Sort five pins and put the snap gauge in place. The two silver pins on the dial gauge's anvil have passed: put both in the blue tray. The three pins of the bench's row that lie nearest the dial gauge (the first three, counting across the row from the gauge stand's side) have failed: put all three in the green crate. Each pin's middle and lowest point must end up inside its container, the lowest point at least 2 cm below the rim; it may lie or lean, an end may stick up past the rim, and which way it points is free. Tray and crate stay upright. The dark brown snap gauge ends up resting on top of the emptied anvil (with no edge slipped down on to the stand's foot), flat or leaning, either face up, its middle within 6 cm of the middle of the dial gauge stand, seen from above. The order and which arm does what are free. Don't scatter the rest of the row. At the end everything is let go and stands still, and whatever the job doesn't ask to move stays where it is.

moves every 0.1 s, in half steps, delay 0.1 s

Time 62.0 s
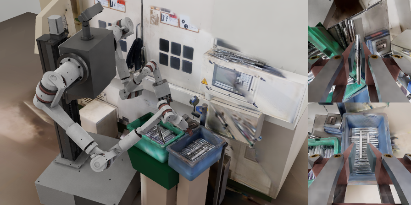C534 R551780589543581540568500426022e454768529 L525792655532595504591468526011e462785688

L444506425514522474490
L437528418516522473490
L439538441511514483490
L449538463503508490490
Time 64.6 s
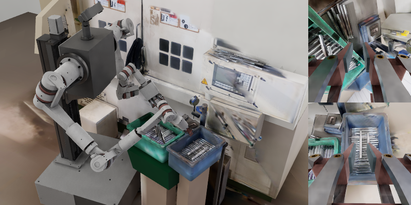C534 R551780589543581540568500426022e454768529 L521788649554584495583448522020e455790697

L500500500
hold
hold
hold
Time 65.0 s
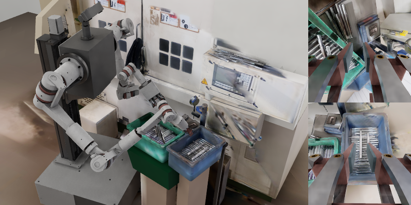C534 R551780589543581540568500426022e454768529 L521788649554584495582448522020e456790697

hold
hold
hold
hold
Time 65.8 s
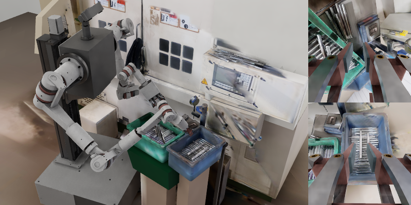C534 R551780589543581540568500426022e454768529 L521788649554584495582448522020e456790697

done
